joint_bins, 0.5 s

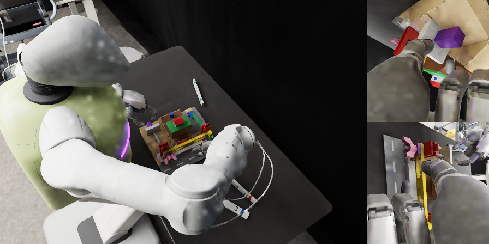R joints 110 -49 -40 88 -21 44 -27, 364 -188 163, -71 45 -54, -54 14 83, 29, tips -42 -74 200, -39 -110 199, -20 -74 103, 1 -77 96, 20 -84 87. L joints -16 -50 65 134 -129 10 -25, 286 86 102, 16 -48 -86, 99 10 13, 33, tips -47 72 200, -44 113 200, -20 74 102, 0 76 96, 18 82 86. Camera 68 -598 1023, 30 52 -80, 86 -50 0

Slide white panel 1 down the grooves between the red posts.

123 127 134 129 118 127 129 75 128 128 128 128 128 128 128 128 128 128 128 128 128 128 128 128 127 129 128 128 128 128 93 128 128 128 128 128 128 128 128 128 128 128 128 128 128 128
